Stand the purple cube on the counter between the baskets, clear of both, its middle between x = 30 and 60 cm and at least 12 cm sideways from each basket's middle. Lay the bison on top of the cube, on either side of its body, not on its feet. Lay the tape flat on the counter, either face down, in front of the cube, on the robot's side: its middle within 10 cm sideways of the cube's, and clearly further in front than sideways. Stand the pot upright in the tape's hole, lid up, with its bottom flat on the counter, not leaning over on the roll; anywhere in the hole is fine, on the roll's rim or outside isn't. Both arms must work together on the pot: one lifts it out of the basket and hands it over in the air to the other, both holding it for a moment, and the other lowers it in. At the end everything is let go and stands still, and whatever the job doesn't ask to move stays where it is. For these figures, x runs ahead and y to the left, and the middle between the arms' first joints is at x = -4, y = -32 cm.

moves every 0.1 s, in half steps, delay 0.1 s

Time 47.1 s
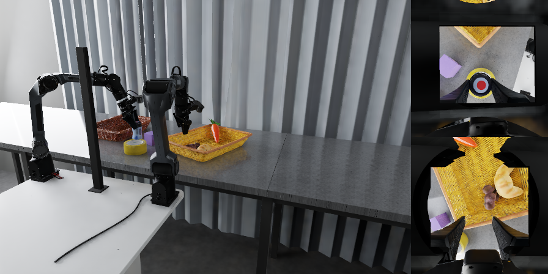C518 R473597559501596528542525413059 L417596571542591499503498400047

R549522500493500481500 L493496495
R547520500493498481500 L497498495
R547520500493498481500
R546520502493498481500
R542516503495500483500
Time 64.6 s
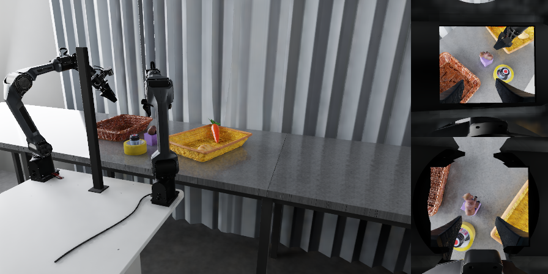C518 R440588588495590543598513484073 L387567592556577531538509408071

R505508497
R500516502
R499514504
R499512504
R501512504
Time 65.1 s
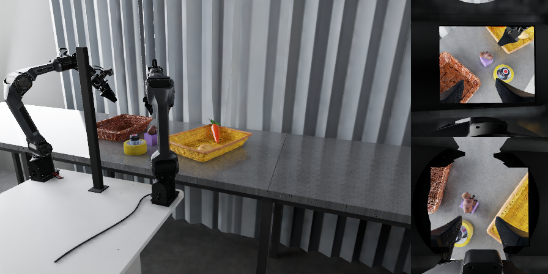C518 R442586587494590544598513485073 L387567592556577531538509408071

R499512504
R499510504
R500506502
hold
hold
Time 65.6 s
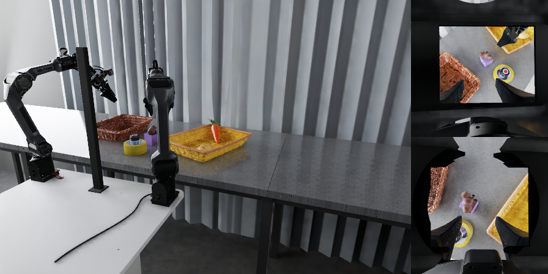C518 R442587587494590542598513485073 L387567592556577531538509408071

hold
hold
hold
hold
hold
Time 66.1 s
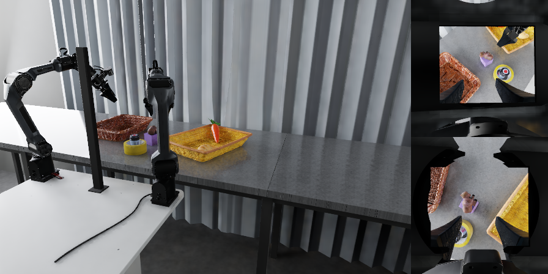C518 R442587587494590542598513485073 L387567592556577531538509408071

hold
hold
hold
hold
hold
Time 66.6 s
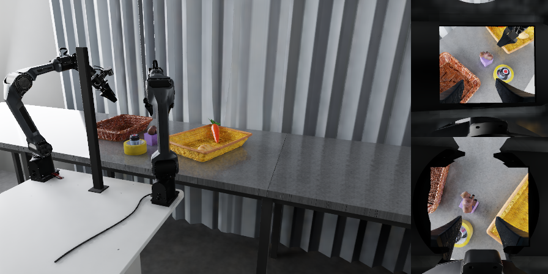C518 R442587587494590542598513485073 L387567592556577531538509408071

hold
hold
hold
hold
hold
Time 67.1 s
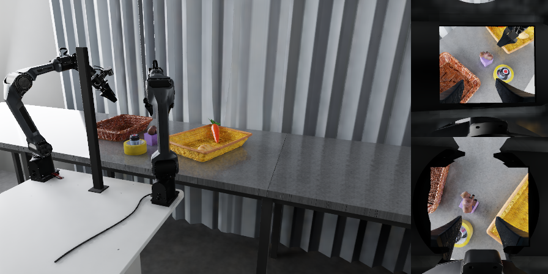C518 R442587587494590542598513485073 L387567592556577531538509408071

done
